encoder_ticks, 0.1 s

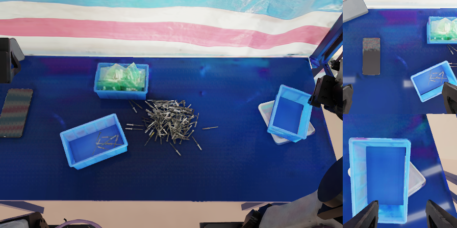R joints -35 96 74 -53 -5 -13, 301 -427 130, 26 -8 -96, -36 -93 -2, 47. L joints 13 75 91 -80 7 11, 276 273 301, 46 -2 -89, 0 -100 2, 90. Camera 3 -16 690, 43 -6 -90, -2 -100 6
1645,3137,2891,1443,1995,1895,47,2195,2903,3087,1142,2126,2171,90

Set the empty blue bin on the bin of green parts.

1642,3149,2859,1499,2005,1907,46,2195,2903,3087,1142,2126,2171,90
